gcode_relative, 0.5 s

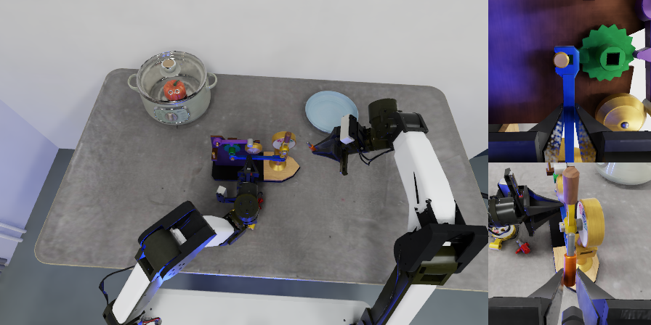R 440 -165 190, 12 76 -64, 99 -16 -1, 11. L 444 17 105, 100 1 0, 0 0 100, 10. Camera 67 23 820, 46 1 -89, 5 -100 1

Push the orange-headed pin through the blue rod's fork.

T1 G91 G1 X0.0 Y0.0 Z0.0 A0.0 B0.0 C0.0 S0.0
T2 G91 G1 X-0.6 Y0.4 Z-0.4 A-1.0 B-0.1 C0.5 S0.0
